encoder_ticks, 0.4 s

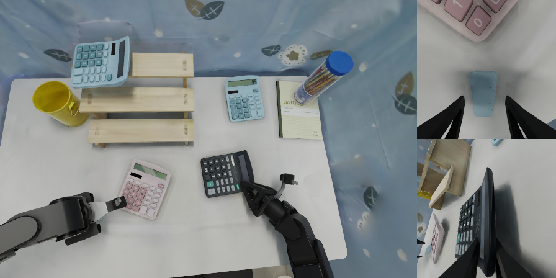R joints 17 15 0 -89 -62 16 33, 324 -191 26, 71 56 -43, 6 -66 -75, 18. L joints 42 -50 -88 102 43 -11 -74, 277 246 35, -4 17 -98, -97 -26 -1, 52. Camera 296 -26 663, 26 -10 -96, -9 -99 8
2237,2224,2052,1030,1337,2233,2428,18,2524,1482,1043,3210,2542,1919,1209,52

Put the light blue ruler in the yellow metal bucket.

2236,2224,2052,1030,1337,2233,2428,0,2542,1508,1001,3176,2544,1932,1238,52
